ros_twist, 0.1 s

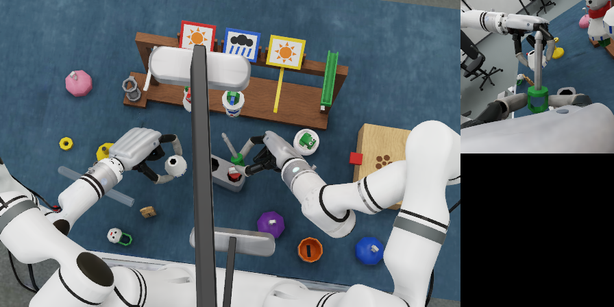R 293 11 185, -17 89 -43, 86 -9 -51, 25, tips -1 94 124, -16 117 151, -14 79 81, -30 80 71, -46 83 61. L 282 154 143, -19 -81 -55, 98 -19 -4, 45, tips 2 85 131, 20 126 149, 18 80 81, 34 81 71, 54 79 71. Camera -4 -1 1354, 26 3 -97, 11 -99 0

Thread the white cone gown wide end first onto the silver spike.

right_twist: {linear: {x: 0.010, y: 0.007, z: 0.005}, angular: {x: 0.29, y: -0.22, z: 0.21}}
right_gripper: {position: 0.000}
right_thumb: {thumb_x: 0.000, thumb_y: 0.000, thumb_z: 0.000}
right_index: {index_x: 0.000, index_y: 0.000, index_z: 0.000}
right_middle: {middle_x: 0.000, middle_y: 0.000, middle_z: 0.000}
right_ring: {ring_x: 0.000, ring_y: 0.000, ring_z: 0.000}
right_little: {little_x: 0.000, little_y: 0.000, little_z: 0.000}
left_twist: {linear: {x: 0.009, y: -0.055, z: 0.090}, angular: {x: -0.20, y: 0.19, z: -0.16}}
left_gripper: {position: 0.000}
left_thumb: {thumb_x: 0.000, thumb_y: 0.000, thumb_z: 0.000}
left_index: {index_x: 0.000, index_y: 0.000, index_z: 0.000}
left_middle: {middle_x: 0.000, middle_y: 0.000, middle_z: 0.000}
left_ring: {ring_x: 0.000, ring_y: 0.000, ring_z: 0.000}
left_little: {little_x: 0.000, little_y: 0.000, little_z: 0.000}
